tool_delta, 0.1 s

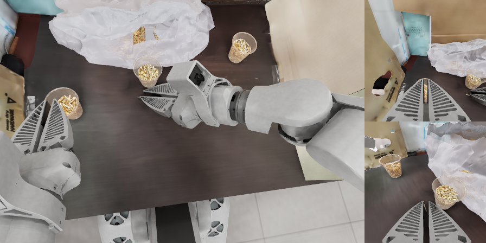R -25 461 195, -67 67 32, 43 0 90, 10. L -187 358 118, -22 51 83, 97 1 26, 8. Camera 478, 13 95 27, 99 -13 0

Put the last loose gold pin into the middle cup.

R499499500500500500490 L500500500500500500499
